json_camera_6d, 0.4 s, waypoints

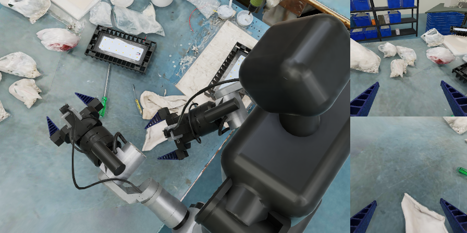R -68 83 1163, -84 41 36, -40 -91 11, 103. L -325 -29 1061, -68 -59 44, 71 -67 21, 103. Camera 1184, 0 -30 -95
{"right": {"position": [-0.068, 0.083, 1.163], "rotation": [-0.376, 0.048, -0.925, -0.399, -0.910, 0.115], "gripper": 0.103}, "left": {"position": [-0.325, -0.029, 1.061], "rotation": [-0.169, -0.450, -0.877, 0.715, -0.668, 0.205], "gripper": 0.103}}

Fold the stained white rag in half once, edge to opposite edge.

{"right": {"position": [-0.084, 0.102, 1.190], "rotation": [-0.372, 0.084, -0.924, -0.401, -0.913, 0.078], "gripper": 0.031}, "left": {"position": [-0.325, -0.029, 1.061], "rotation": [-0.169, -0.450, -0.877, 0.715, -0.668, 0.205], "gripper": 0.103}}
